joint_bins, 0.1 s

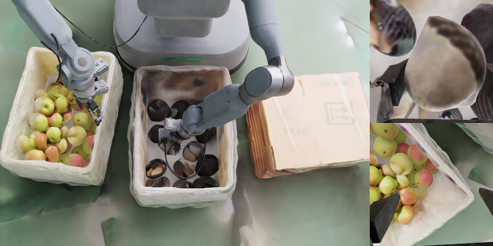R joints 85 28 -136 125 1 -6 -54, 366 -313 404, 20 -4 -98, 71 70 11, 94. L joints 163 79 -70 -84 -75 18 1, 373 -49 105, 4 -34 -94, -100 -4 -3, 69. Camera 933 -4 1924, -34 1 -94, -2 100 2

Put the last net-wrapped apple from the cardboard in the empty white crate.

128 128 128 128 128 128 128 235 128 128 128 128 128 128 128 71
